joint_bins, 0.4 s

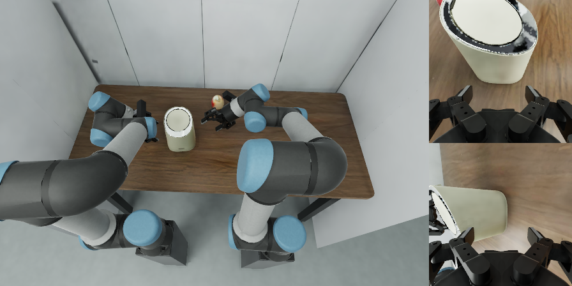R joints -182 -81 118 -118 -46 -12, 460 43 100, -9 70 -71, 9 -70 -70, 85. L joints -175 -89 128 -132 -125 84, 425 283 90, 10 -57 -82, -98 -18 0, 85. Camera -151 9 1010, 50 1 -87, 4 -100 1

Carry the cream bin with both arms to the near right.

140 139 131 102 129 145 255 117 136 136 104 129 115 255
